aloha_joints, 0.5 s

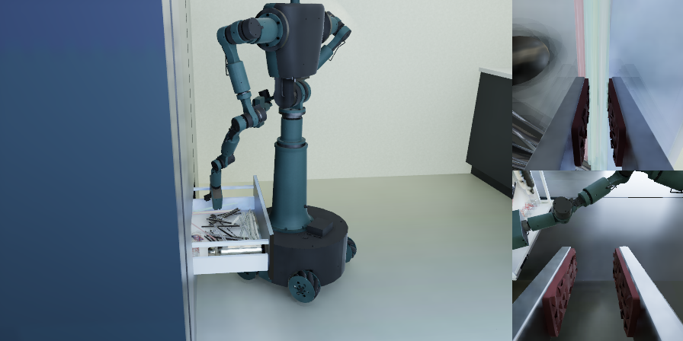R joints 125 -119 133 52 35 -115 -21, 320 -55 417, -28 96 -1, -1 0 100, 21. L joints -75 -96 110 -53 -6 18 -55, 309 259 38, 30 -31 -90, 64 -64 43, 9. Base. Camera -982 1770 943, 54 -77 -34, -82 -57 0
[-1.310, -1.683, 1.912, -0.918, -0.099, 0.317, -0.968, 0.11, 2.184, -2.077, 2.315, 0.913, 0.607, -2.008, -0.368, 0.24, 0.000, 0.000, 0.000]

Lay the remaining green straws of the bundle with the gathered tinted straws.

[-1.320, -1.686, 1.913, -0.899, -0.103, 0.305, -0.966, 0.06, 2.184, -2.077, 2.315, 0.913, 0.607, -2.008, -0.368, 0.24, 0.000, 0.000, 0.000]
